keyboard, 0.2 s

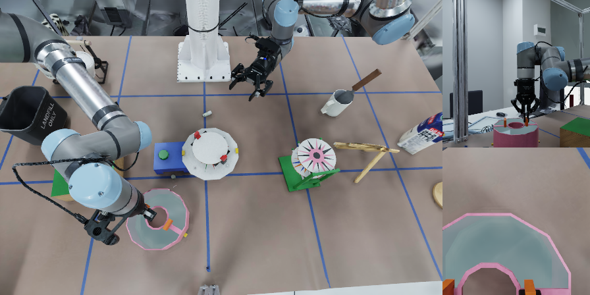R -213 692 100, 0 100 0, -87 0 50, 11. L 89 573 465, -58 0 -81, -81 0 58, 76. Camera 823, 4 91 42, 100 -4 0

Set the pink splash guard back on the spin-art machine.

R> x11
